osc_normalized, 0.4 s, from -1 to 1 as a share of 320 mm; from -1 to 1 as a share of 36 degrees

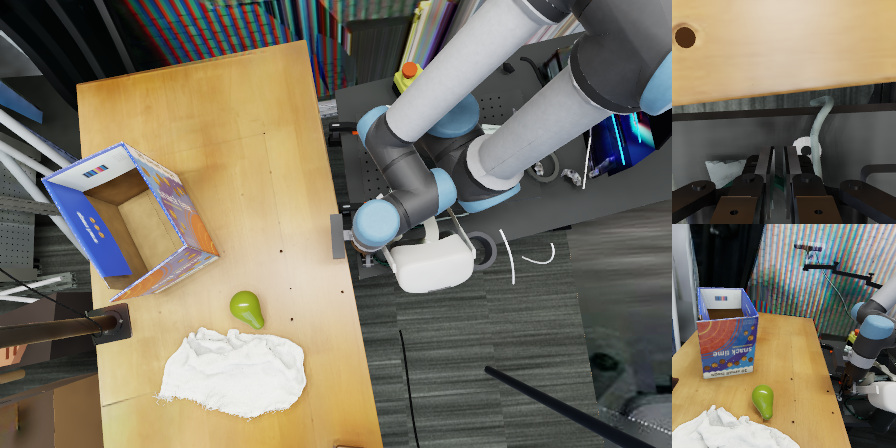R 179 231 -26, 1 0 -100, -1 -100 0, 7. Camera 254 340 899, -1 -17 -98, -100 8 0

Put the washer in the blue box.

[0.001, 0.002, -0.012, 0.000, 0.000, 0.000, 0.83]
